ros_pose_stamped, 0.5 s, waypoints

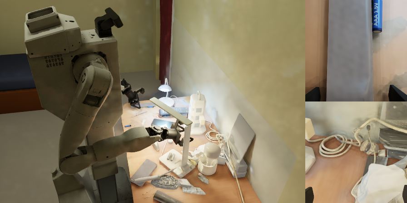R 453 -251 162, 94 -1 -35, 0 -100 1, 89. L 364 322 16, 51 -15 -85, -27 -96 0, 67. Camera -140 -1201 1141, 31 77 -56, 93 -37 0
right_pose: {position: {x: 0.4532, y: -0.2511, z: 0.1615}, orientation: {x: 0.822, y: 0.003, z: 0.570, w: 0.006}}
right_gripper: {position: 0.0891}
left_pose: {position: {x: 0.3638, y: 0.3218, z: 0.0156}, orientation: {x: 0.953, y: -0.131, z: 0.272, w: 0.039}}
left_gripper: {position: 0.0671}

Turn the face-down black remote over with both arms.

left_pose: {position: {x: 0.3664, y: 0.3229, z: 0.0169}, orientation: {x: 0.951, y: -0.127, z: 0.279, w: 0.036}}
left_gripper: {position: 0.0296}
